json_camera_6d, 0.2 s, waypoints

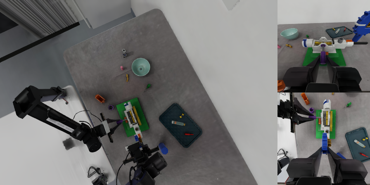R 3 273 704, -13 -18 97, 93 -36 6, 16. L -117 174 809, 80 -26 53, 37 92 -10, 17. Camera 936, 0 -11 -99
{"right": {"position": [0.003, 0.273, 0.704], "rotation": [-0.338, -0.916, -0.218, 0.932, -0.357, 0.056], "gripper": 0.016}, "left": {"position": [-0.117, 0.174, 0.809], "rotation": [0.468, -0.274, -0.840, 0.368, 0.925, -0.096], "gripper": 0.017}}

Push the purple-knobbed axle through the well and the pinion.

{"right": {"position": [0.003, 0.272, 0.704], "rotation": [-0.338, -0.916, -0.219, 0.932, -0.357, 0.056], "gripper": 0.000}, "left": {"position": [-0.123, 0.177, 0.809], "rotation": [0.475, -0.285, -0.833, 0.360, 0.926, -0.111], "gripper": 0.000}}
